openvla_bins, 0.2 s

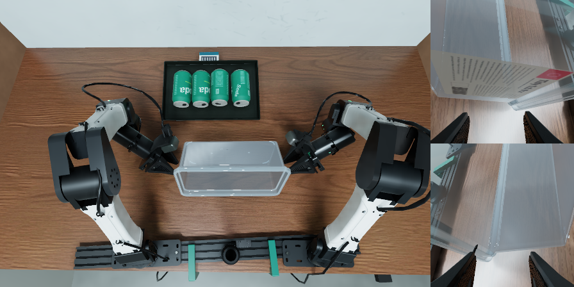R 218 69 741, -79 51 34, -8 -64 77, 41. L -128 70 747, 73 56 39, -8 64 -76, 41. Camera 808, -2 -35 -94

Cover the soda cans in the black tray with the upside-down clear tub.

127 128 128 128 128 128 101 128 128 128 128 127 128 100
